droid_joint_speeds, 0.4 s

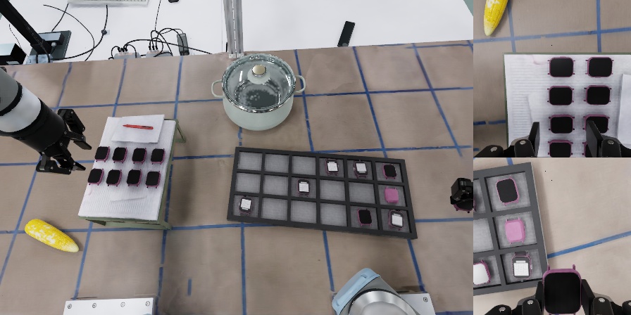R joints 42 -109 127 -109 -90 -33, 321 -530 192, 0 0 -100, -25 -97 0, 38. L joints -75 -78 -107 -84 90 -71, 428 345 297, 0 0 -100, 100 -7 0, 49. Camera 178 -25 813, 41 4 -91, -2 -100 -5

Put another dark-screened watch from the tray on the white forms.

[0.00, 0.00, 0.00, 0.00, 0.00, 0.00, 0.79, -0.21, -0.18, 0.13, 0.04, 0.00, 0.05, 0.44]
